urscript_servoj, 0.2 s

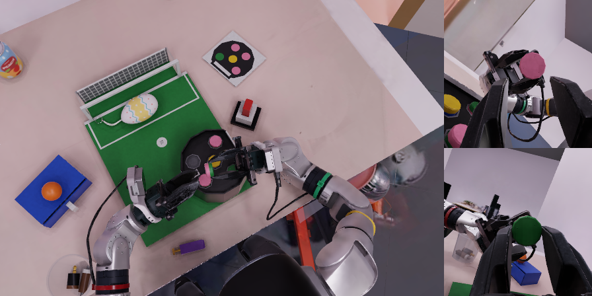R joints -29 -41 31 14 60 -47 63, 271 -59 195, 13 89 44, 86 -32 39, 26. L joints -43 39 -32 12 -89 33 -59, 278 -12 182, -1 -94 34, -69 25 67, 36. Camera 93 36 915, 27 -17 -95, -52 -85 0
servoj([-0.5082, -0.7221, 0.5426, 0.2419, 1.0401, -0.8249, 1.1005]) # right
rq_move(176) # right
servoj([-0.7539, 0.6795, -0.5528, 0.2141, -1.5497, 0.5711, -1.0292]) # left
rq_move(147) # left

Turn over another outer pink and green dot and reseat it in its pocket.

rq_move(255) # right
servoj([-0.7766, 0.6610, -0.5515, 0.1696, -1.5786, 0.5898, -0.9484]) # left
rq_move(143) # left
